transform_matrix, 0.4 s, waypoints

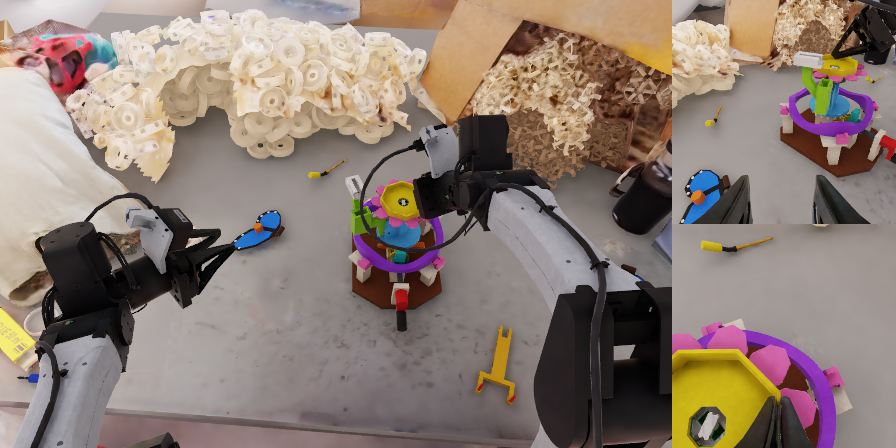R 480 -90 181, 62 37 -69, 51 -86 0, 3. L 295 207 224, 76 -63 -18, -64 -77 0, 33. Camera -66 -12 752, 62 8 -78, 13 -99 0
right matrix: 0.593 0.510 0.624 0.480 0.353 -0.860 0.367 -0.090 0.724 0.003 -0.690 0.181; gripper: 0.003
left matrix: 0.132 -0.642 0.755 0.295 -0.115 -0.767 -0.632 0.207 0.985 -0.003 -0.175 0.224; gripper: 0.033

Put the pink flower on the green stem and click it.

right matrix: 0.541 0.628 0.560 0.484 0.442 -0.779 0.446 -0.087 0.716 0.006 -0.699 0.180; gripper: 0.000
left matrix: 0.134 -0.642 0.755 0.295 -0.114 -0.766 -0.632 0.206 0.984 -0.002 -0.176 0.224; gripper: 0.034
